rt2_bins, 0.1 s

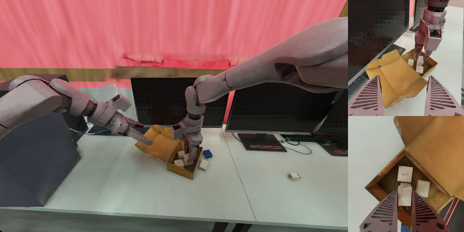R 539 -40 53, -1 4 -100, 93 37 0, 35. L 535 163 196, 34 -62 -71, -88 -48 0, 119. Base. Camera 49 24 607, 84 2 -54, 3 -100 1

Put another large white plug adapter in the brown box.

0 128 128 127 128 128 128 148 128 128 128 128 128 128 3 128 128 128
